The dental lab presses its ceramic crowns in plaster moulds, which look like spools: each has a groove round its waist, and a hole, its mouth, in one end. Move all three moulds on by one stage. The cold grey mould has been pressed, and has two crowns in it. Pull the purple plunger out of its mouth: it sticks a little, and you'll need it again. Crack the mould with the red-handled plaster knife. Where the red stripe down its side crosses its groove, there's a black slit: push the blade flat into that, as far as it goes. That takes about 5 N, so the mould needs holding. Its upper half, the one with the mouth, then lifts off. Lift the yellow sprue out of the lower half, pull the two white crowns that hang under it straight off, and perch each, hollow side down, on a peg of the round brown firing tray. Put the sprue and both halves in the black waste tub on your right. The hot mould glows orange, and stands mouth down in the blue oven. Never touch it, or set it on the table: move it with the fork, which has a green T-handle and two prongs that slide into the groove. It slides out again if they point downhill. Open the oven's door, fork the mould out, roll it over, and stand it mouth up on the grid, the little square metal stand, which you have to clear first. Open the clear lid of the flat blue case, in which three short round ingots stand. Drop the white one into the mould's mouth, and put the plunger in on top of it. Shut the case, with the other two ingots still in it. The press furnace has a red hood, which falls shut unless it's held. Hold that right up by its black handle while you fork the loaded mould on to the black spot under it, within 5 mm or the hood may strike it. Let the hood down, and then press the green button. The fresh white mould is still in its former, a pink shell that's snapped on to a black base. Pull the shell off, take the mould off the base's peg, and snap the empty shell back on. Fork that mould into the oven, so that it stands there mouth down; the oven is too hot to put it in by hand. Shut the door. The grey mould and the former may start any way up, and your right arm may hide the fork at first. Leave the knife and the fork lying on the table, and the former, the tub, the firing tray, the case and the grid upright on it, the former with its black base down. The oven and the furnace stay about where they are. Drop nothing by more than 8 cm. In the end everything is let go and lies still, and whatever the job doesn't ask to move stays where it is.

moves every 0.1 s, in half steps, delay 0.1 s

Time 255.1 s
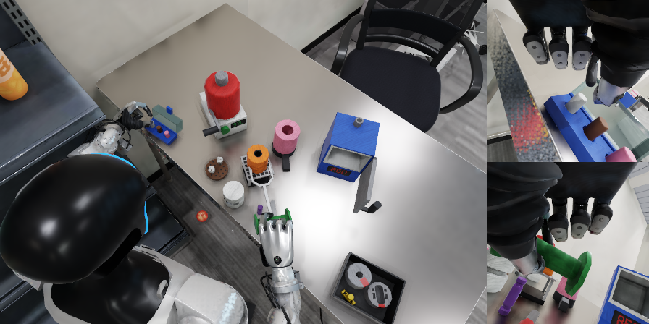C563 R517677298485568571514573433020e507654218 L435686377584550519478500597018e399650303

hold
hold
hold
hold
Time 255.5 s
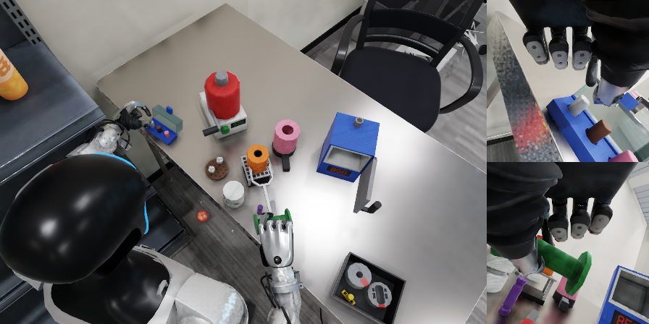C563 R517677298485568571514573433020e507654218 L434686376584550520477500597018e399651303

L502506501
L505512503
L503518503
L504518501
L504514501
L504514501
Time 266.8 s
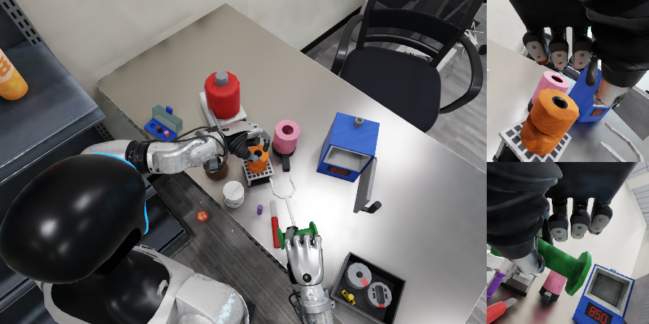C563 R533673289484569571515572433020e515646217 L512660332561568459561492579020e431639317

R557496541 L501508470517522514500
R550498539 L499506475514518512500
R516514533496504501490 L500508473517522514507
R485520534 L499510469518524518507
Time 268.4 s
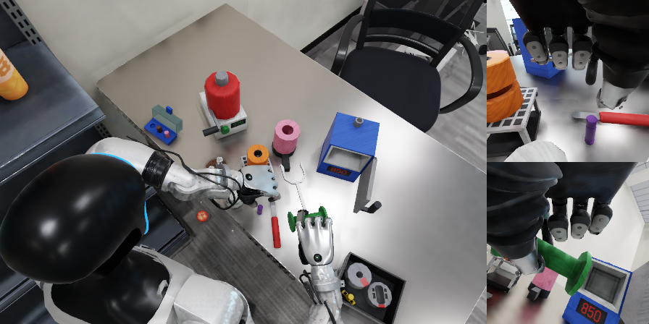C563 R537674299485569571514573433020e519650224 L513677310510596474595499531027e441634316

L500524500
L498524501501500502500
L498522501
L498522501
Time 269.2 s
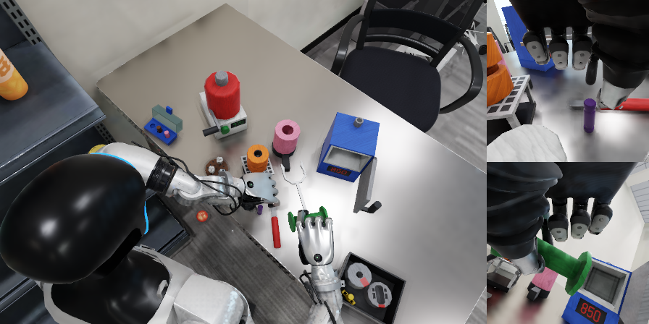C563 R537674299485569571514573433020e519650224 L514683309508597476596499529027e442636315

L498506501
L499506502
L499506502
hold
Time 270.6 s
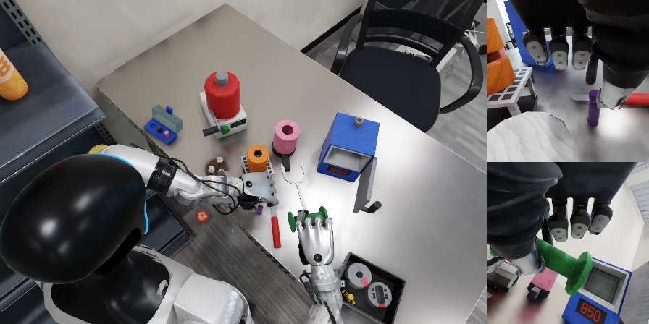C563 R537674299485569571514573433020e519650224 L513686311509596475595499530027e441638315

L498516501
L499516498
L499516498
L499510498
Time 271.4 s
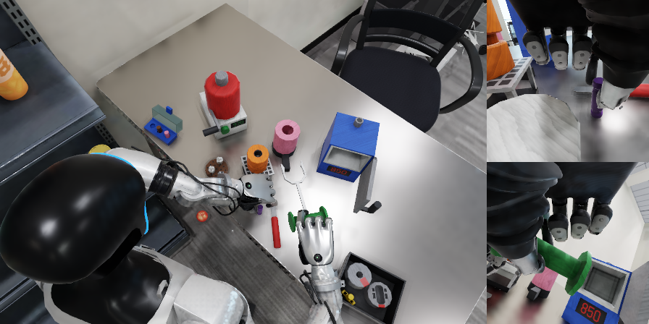C563 R537674299485569571514573433020e519650224 L513689311509597475595499531027e442640314

hold
L499502498499502502471
L500500500499500502471
L500500500501500502492
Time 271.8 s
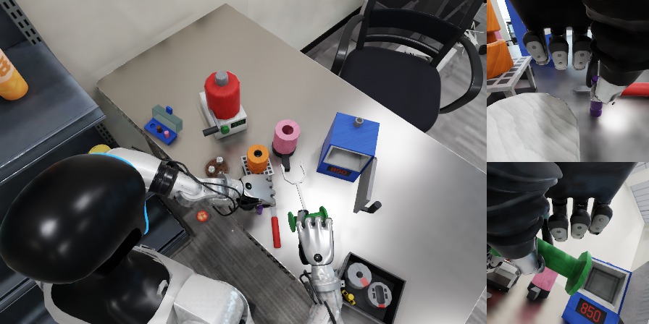C563 R537674299485569571514573433020e519650224 L513689311508597475595499530011e442640314

L498500501501500502492
L498500501501500502492
hold
hold
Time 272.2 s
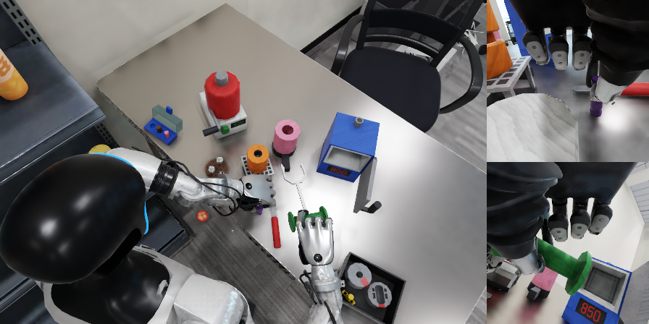C563 R537674299485569571514573433020e519650224 L513689311508597475595500530011e442639314

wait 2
L500478500
L500456500
L501422502
L505398503496498495493
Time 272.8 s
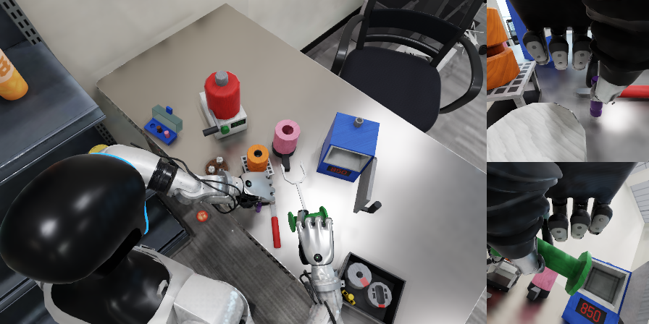C563 R537674299485569571514573433020e519650224 L512684312506597477595502530010e441635315

L503382518496496495493
L504376526496494495493
L503382551497492497493
L502392568497490497493
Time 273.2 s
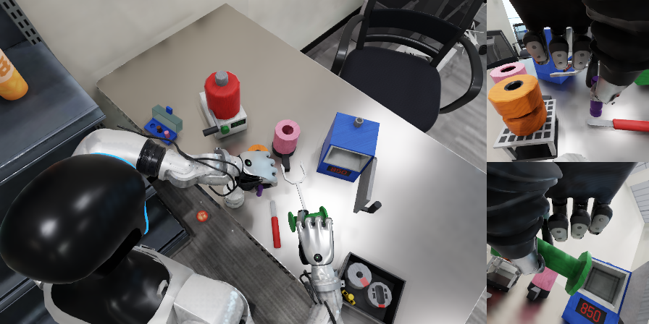C563 R537674299485569571514573433020e519650224 L512664317507597477594502533010e439625317

L502400587497486497493
L499402599498482494493
L499446580498486494493
L500488561498490494493
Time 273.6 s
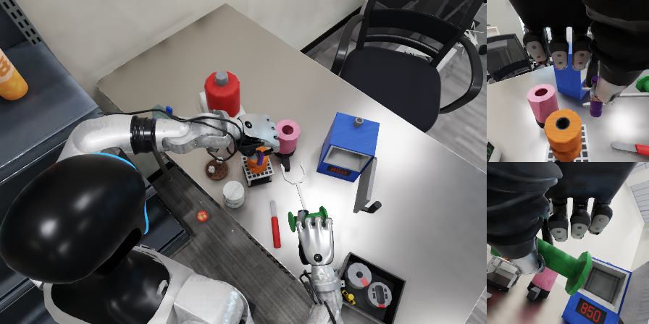C563 R537674299485569571514572433020e519650224 L512650332509597477591502541010e438619317

L500514540499494496493
L500518534501494498493
L499520525
L500518515
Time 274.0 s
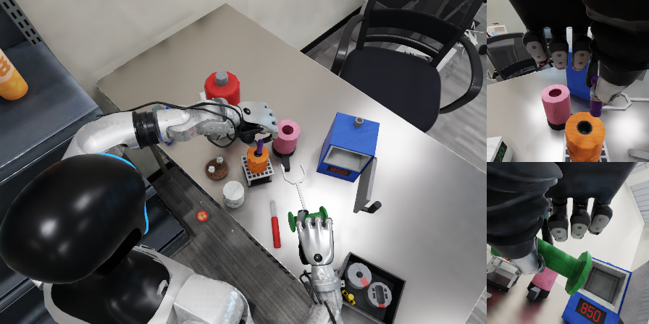C563 R537674299485569571514572433020e519650224 L512654337510597476590502543010e439621317

L501516510
L500514508
L500516508
L500516508
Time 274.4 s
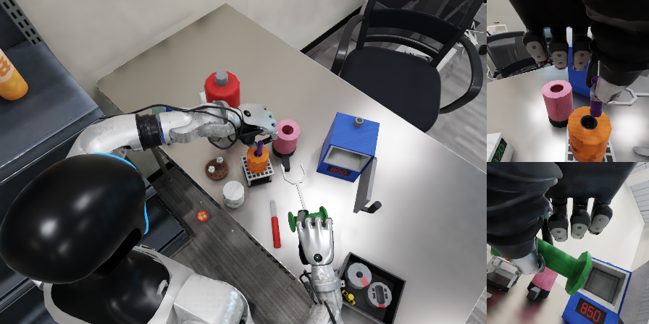C563 R537674299485569571514572433020e519650224 L512657338510597476590502544010e440622317

L500512506
L500506506
L500500506
L499498504
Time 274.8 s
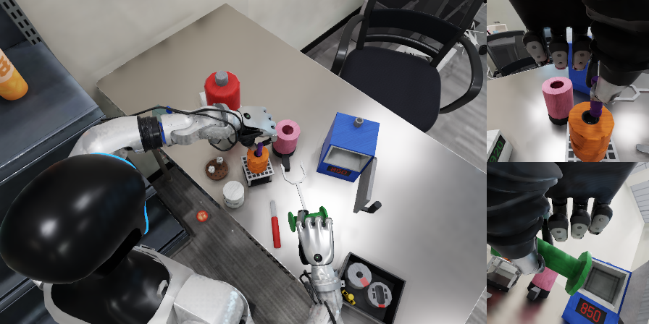C563 R537674299485569571514572433020e519650224 L512658338510597476590502544010e440623317

L499498504
L499498504
L499498504
hold
hold
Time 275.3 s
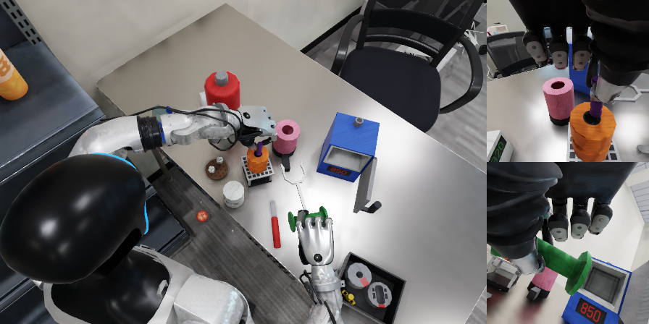C563 R537674299485569571514572433020e519650224 L511658339510597477590501544010e440623317

hold
L499502502
L497504503505500503493
L497502503
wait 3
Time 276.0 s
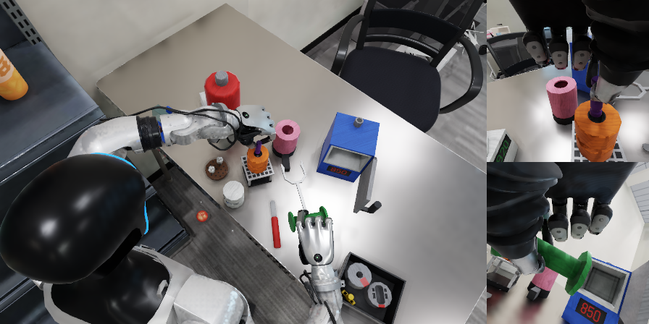C563 R537674299485569571514572433020e519650224 L511659339510597478590501545010e439623317

hold
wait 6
L499502498
L501504498
L501510498
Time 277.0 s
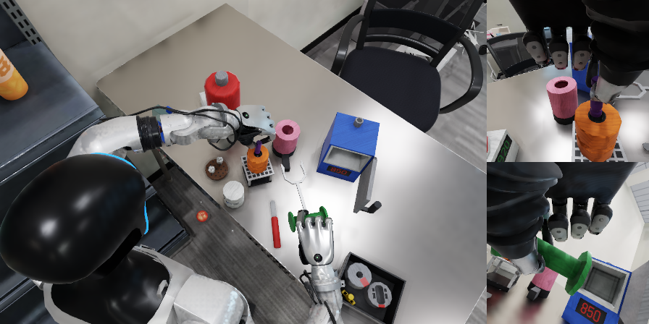C563 R537674299485569571514572433020e519650224 L511659339509597479590501544010e439623317

L502514499
L501520498
L501518496
L501520496
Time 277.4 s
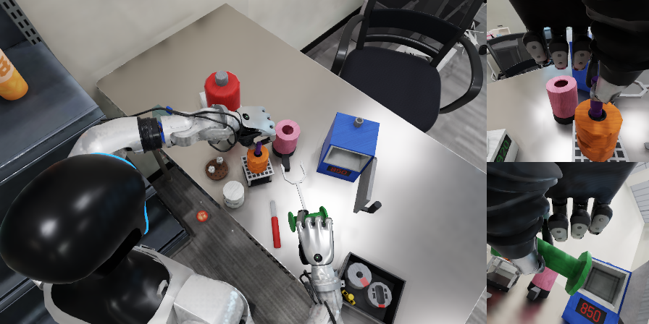C563 R537674299485569571514572433020e519650224 L511660339510597480589500545010e440624317

L501522496
L499526498
L499522498
L499514498
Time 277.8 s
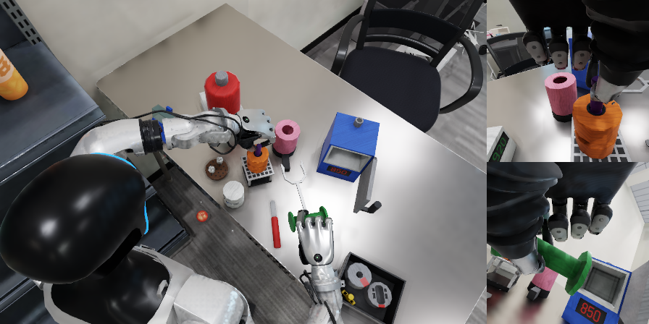C563 R537674299485569571514572433020e519650224 L511663339510597480590500544010e440625317

L501508496
L499508496
L499508498
L499508498
L499506498
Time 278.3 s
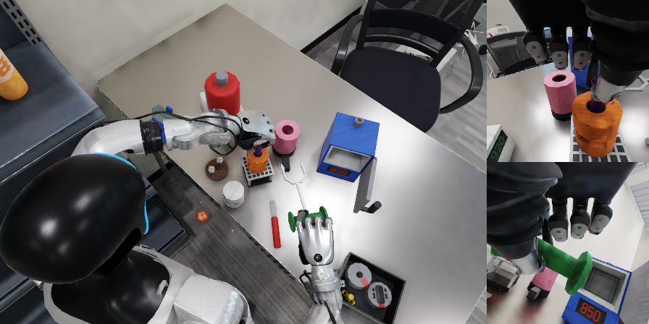C563 R537674299485569571514572433020e519650224 L511663339510597479590500544010e440625317

L501504498
hold
L499500498498500501514
L500500500498500501513
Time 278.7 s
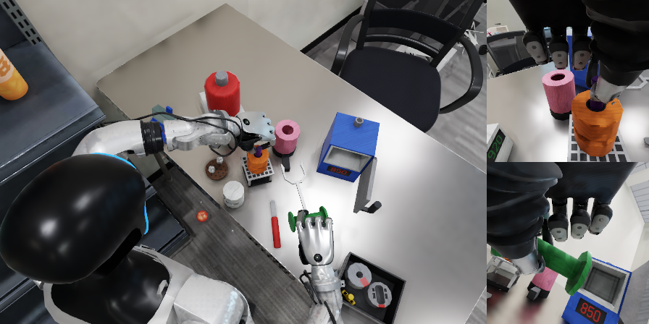C563 R537674299485569571514572433020e519650224 L511664339509597479590501544010e440626317

L500500500500500500511
hold
hold
hold
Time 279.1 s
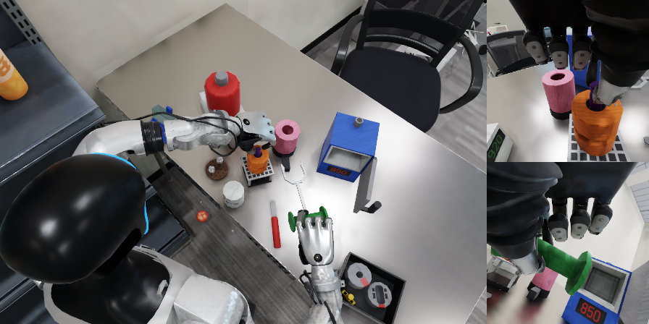C563 R537674299485569571514572433020e519650224 L511664339509597479590501544017e440626317

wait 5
L500482500
L500464500
L484456509496486495500
L471460515495474491500
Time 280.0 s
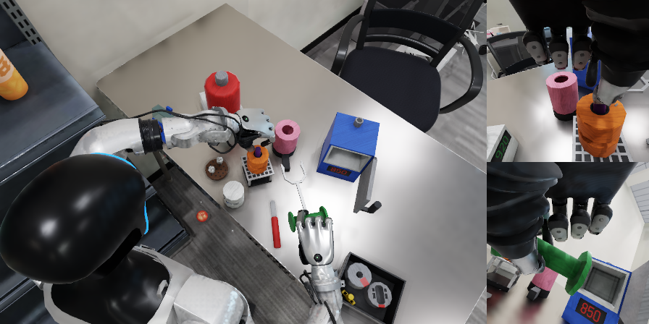C563 R537674299485569571514572433020e519650224 L510660340510597479589501546017e438624317

L458478521495464489505
L455490524494460487505
L454500527493456485505
L452504527494454487500
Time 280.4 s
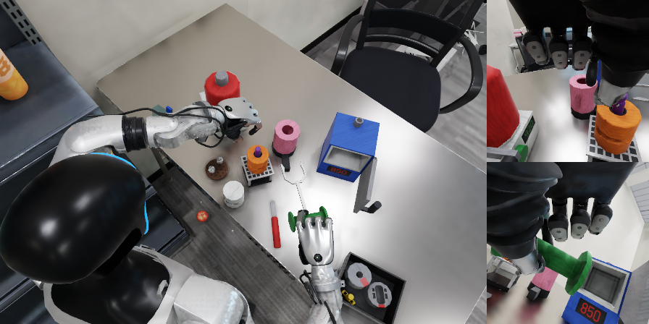C563 R537674299485569571514572433020e519650224 L501658346522596480574497567020e431624319

L452504527496454487505
L450502528496456487505
L449502530496456487506
L449502530496456487505
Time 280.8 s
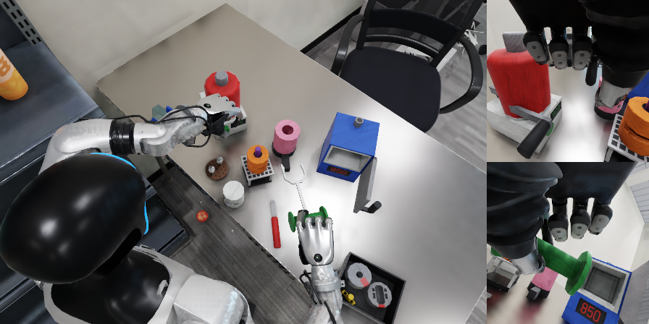C563 R537674299485569571514572433020e519650224 L491659351533593485553495585025e425626319

L449502532495454485500
L449502532495454485500
L449504532496454487500
L449506532496454487500
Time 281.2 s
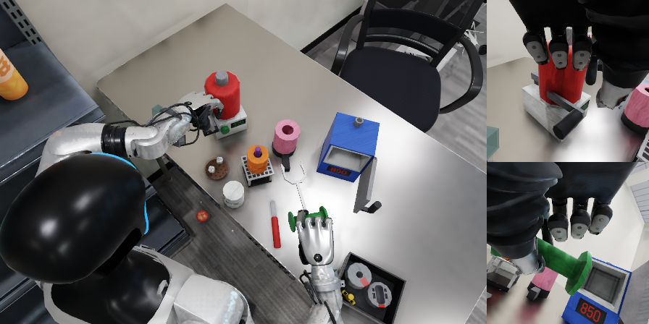C563 R537674299485569571514572433020e519650224 L482661357544590493527495596026e421629319

L447510533496454487500
L447512533496454487500
L446514535496454487500
L447516537496454487500
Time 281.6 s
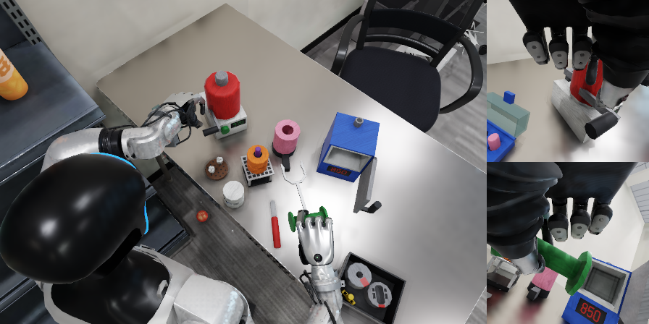C563 R537674299485569571514572433020e519650224 L473664362551586502500497600026e420634318

L447520537496454487500
L449522537496454487500
L448522535496454487500
L446522535496454487500
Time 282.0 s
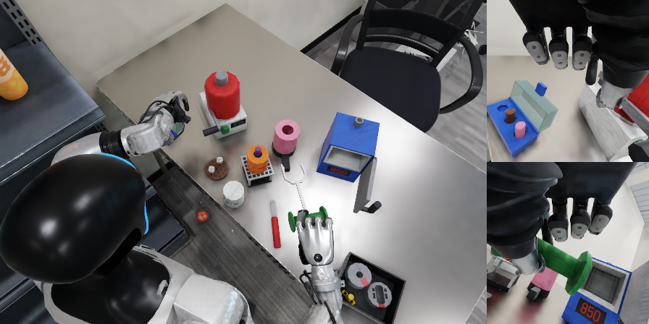C563 R537674299485569571514572433020e519650224 L463669368555582515471502596026e420640317

L446524535496454489500
L446524535496454489500
L450524534496456489500
L453522531497460490500
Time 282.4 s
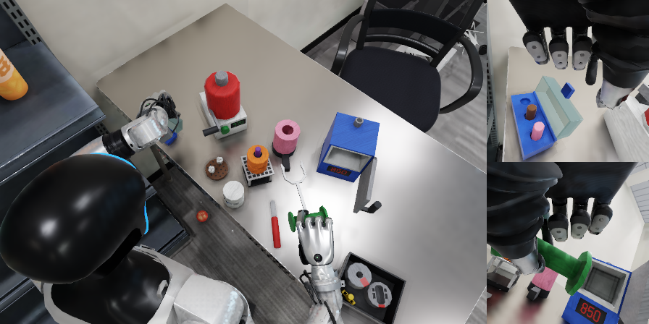C563 R537674299485569571514572433020e519650224 L453674374555579527446508584026e422644316

L463518524498470492500
L470516520498476494500
L478514517501482498500
L484512515501486498500
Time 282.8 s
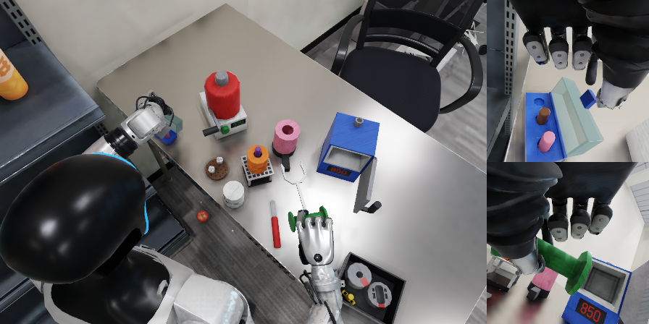C563 R537674299485569571514572433020e519650224 L447678377553577534433514573026e425645315

L488506516502488499500
L491504513502490499500
L495502512502492501500
L502502512
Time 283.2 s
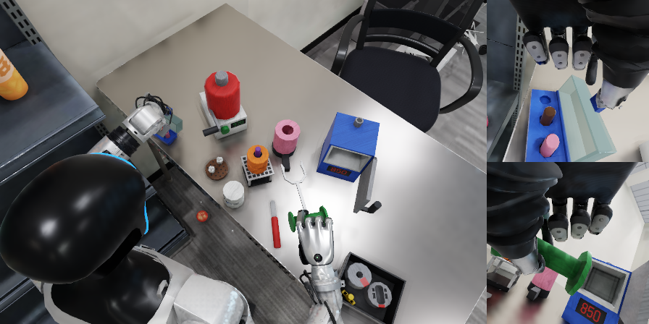C563 R537674299485569571514572433020e519650224 L445680379552577538427516567026e427645315

L510502512505502503500
L510498512505504503500
L509494508506504505500
L508492506506504505500
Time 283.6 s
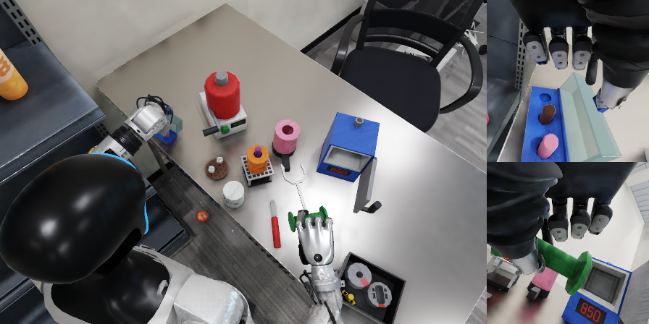C563 R537674299485569571514572433020e519650224 L445682380552577538426517565026e428645315

L510490505506506505500
L506490506506504505500
L506490505506504505500
L505492503505504503500
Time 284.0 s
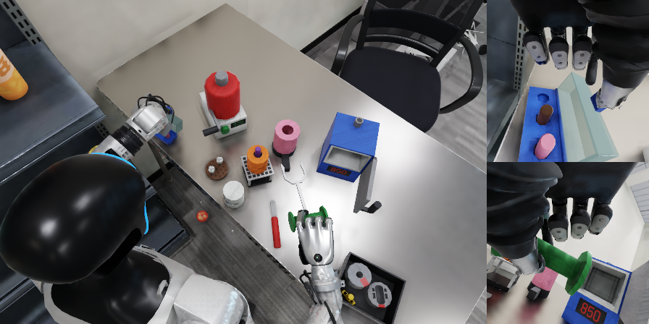C563 R537674299485569571514572433020e519650224 L445681380551577539427515566026e429644315

L505494503
hold
hold
hold
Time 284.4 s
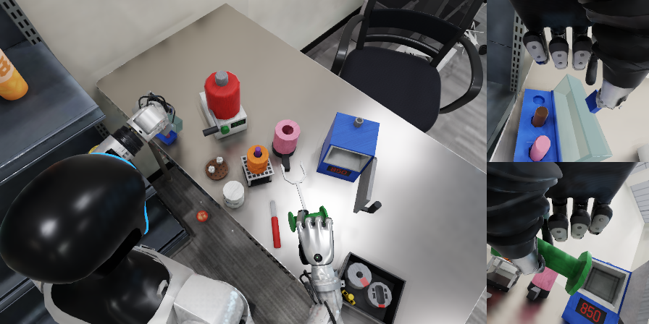C563 R537674299485569571514572433020e519650224 L446680380551576539428514568026e429644315

L501508502
L506514505
L506518506
L509514508
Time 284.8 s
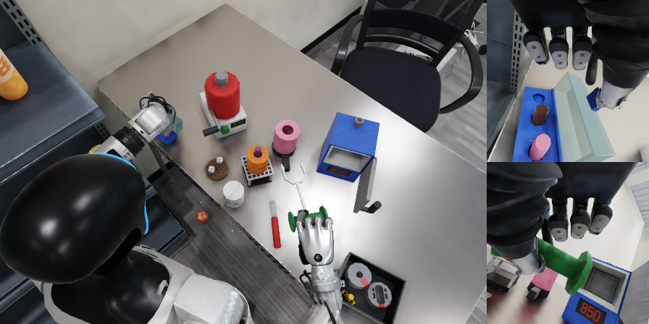C563 R537674299485569571514572433020e519650224 L446682381551577539427514567026e430644315

L509510510
L511512507
L508510506
L504504505
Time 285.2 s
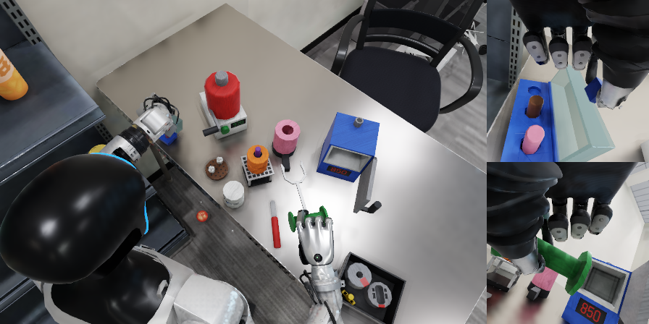C563 R537674299485569571514572433020e519650224 L448684382551576539427514567026e433643315

hold
hold
hold
L504498499
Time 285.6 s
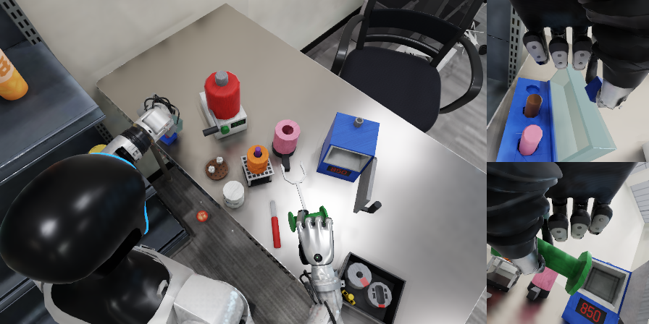C563 R537674299485569571514572433020e519650224 L448685382551576539427514567026e434643315

hold
L502498499501500498481
L502500499501500498481
L502500499501500498492
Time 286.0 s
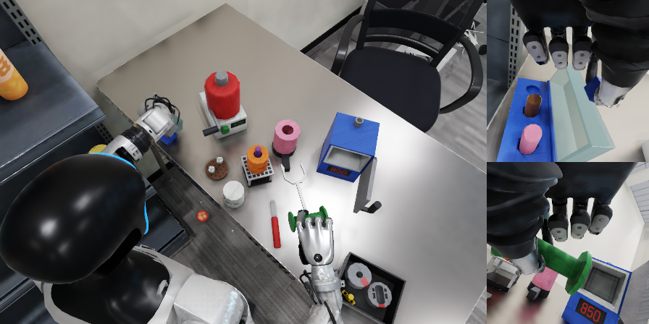C563 R537674299485569571514572433020e519650224 L448684382551576540428513568018e434643315

L500500500499500498494
L502502499499500498494
L500502500499500498494
L500502500500500500504
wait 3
L498498494512500490500
L495494491524500482500
